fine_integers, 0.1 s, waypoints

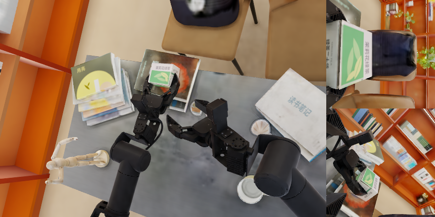R 398 92 229, 51 78 -36, 52 -62 -59, 99. L 545 211 92, 93 -13 -33, -13 -99 0, 83. Camera 292 -204 1022, 12 41 -91, 5 -91 -40
39798,9193,22903,-20483,-3176,-9486,9936,54533,21125,9189,24960,-1689,17686,8318

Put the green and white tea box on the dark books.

39817,9201,22913,-20466,-3096,-9524,10777,54503,21137,8139,24943,-1711,17682,7760
